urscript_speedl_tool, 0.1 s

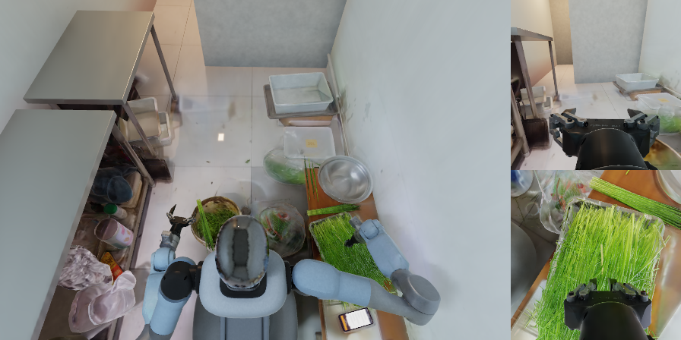R 521 1405 361, -4 100 5, 84 0 54, 23. L -333 1257 514, 15 27 95, 99 1 -16, 104. Camera 1841, 2 86 50, 100 -2 0

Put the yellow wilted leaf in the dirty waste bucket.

speedl(in_tool([0.004, 0.003, 0.023, 0.00, 0.00, 0.00]), a=5) # right
rq_move(199) # right
speedl(in_tool([0.000, 0.000, 0.000, 0.00, 0.00, 0.00]), a=5) # left
rq_move(0) # left
